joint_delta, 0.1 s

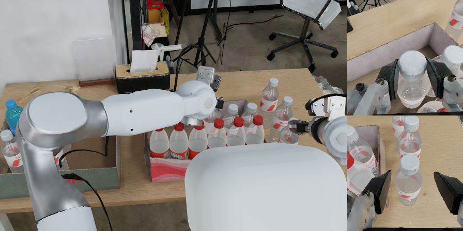R joints 84 11 -110 124 130 -23 56, 545 -345 249, 78 -10 -62, -13 -99 0, 52. L joints -56 -76 87 -85 -141 16 -37, 676 -106 246, 70 -33 -63, -43 -91 0, 32. Camera -178 116 986, 73 -8 -67, -11 -99 0

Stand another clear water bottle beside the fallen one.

R500502500500500501498501 L511501490502514496491468
